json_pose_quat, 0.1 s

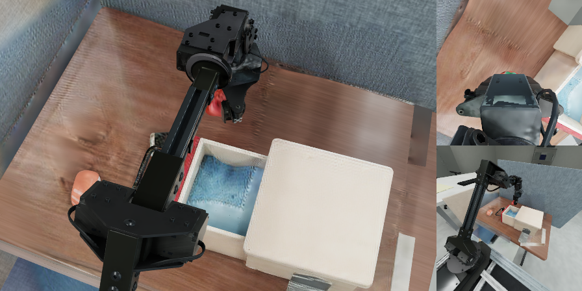R 448 53 90, -2 0 -100, -78 -62 2, 41. Camera 91 -93 767, 39 17 -91, 40 -91 0
{"arm": {"position": [0.448, 0.053, 0.090], "rotation": [0.005, 0.901, -0.434, -0.007], "gripper": 0.041}}

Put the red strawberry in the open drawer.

{"arm": {"position": [0.448, 0.052, 0.091], "rotation": [0.002, 0.901, -0.433, -0.002], "gripper": 0.027}}
